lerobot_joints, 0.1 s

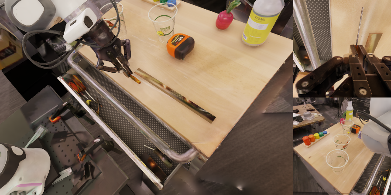R joints -81 -65 97 -145 54 133 60, 438 -35 37, 3 -46 -89, 100 5 1, 9. Camera 320 -372 451, 20 46 -86, 71 -68 -20
{"j1.pos": -80.6, "j2.pos": -64.5, "j3.pos": 97.4, "j4.pos": -145.1, "j5.pos": 54.3, "j6.pos": 133.4, "j7.pos": 59.6, "grip.pos": 10}

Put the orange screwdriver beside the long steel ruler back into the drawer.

{"j1.pos": -79.2, "j2.pos": -64.8, "j3.pos": 95.9, "j4.pos": -145.5, "j5.pos": 52.9, "j6.pos": 132.3, "j7.pos": 59.3, "grip.pos": 0}
